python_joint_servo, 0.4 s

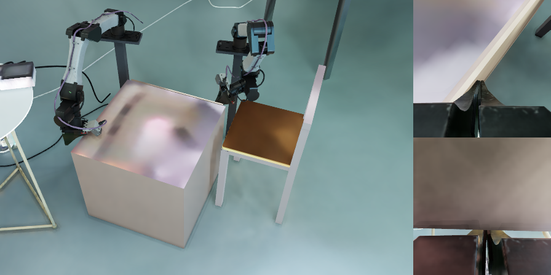R joints -7 163 115 -31 -1 -108, 533 -383 413, 20 -1 -98, 96 20 19, 0. L joints 18 147 28 35 65 78, 216 208 437, 31 -85 -43, -91 -39 11, 0. Camera 1708 303 1802, -68 -6 -73, -12 99 4
right.servo_j([-0.122, 2.848, 2.009, -0.532, -0.012, -1.893])
right.gripper.move(0.000)
left.servo_j([0.310, 2.573, 0.485, 0.604, 1.126, 1.355])
left.gripper.move(0.000)

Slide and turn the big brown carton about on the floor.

right.servo_j([-0.203, 2.700, 1.710, -0.638, 0.023, -1.769])
left.servo_j([0.255, 2.564, 0.665, 0.748, 1.201, 1.296])
